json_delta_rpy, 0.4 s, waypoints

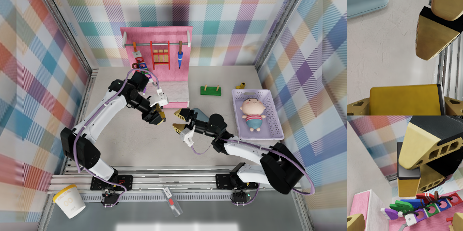R 228 -9 234, 33 94 0, 29 -10 95, 66. L 242 58 240, -11 -65 -75, -93 -19 30, 48. Camera -161 1 954, 50 0 -87, -1 -100 -1

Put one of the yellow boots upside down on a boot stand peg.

{"right": {"position": {"x": 15.6, "y": 34.6, "z": -0.2}, "rotation": {"roll": -0.8, "pitch": 1.1, "yaw": 2.3}, "grip": 0.70}, "left": {"position": {"x": -0.4, "y": 0.2, "z": 1.3}, "rotation": {"roll": -0.1, "pitch": -0.2, "yaw": 0.0}, "grip": 0.03}}
